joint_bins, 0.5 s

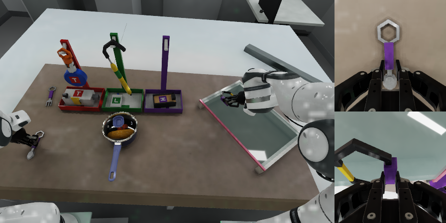R joints 0 15 1 -124 76 155 81, 654 -357 80, 50 42 -76, -57 82 8, 19. L joints 8 -12 24 -158 3 152 30, 339 628 25, 7 0 -100, 3 -100 0, 24. Camera 5 0 851, 57 -2 -82, 4 -100 5

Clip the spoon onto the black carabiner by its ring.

128 128 128 128 128 128 128 0 127 133 127 128 126 134 123 116
